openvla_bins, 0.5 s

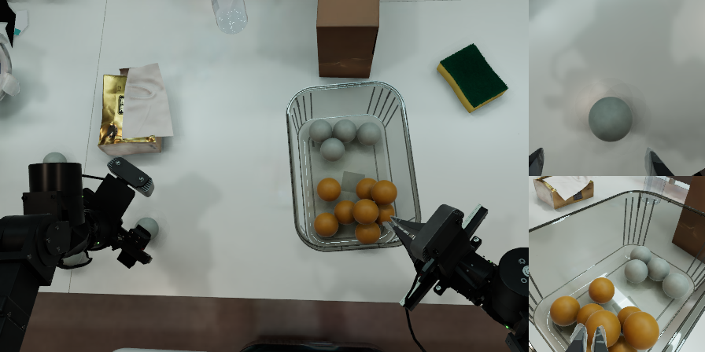R 186 70 703, -66 -49 57, 66 -74 12, 6. L -214 76 787, 23 2 97, 81 54 -20, 57. Camera 845, -8 -26 -96

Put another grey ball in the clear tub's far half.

128 128 128 129 128 128 17 128 128 128 128 128 128 173
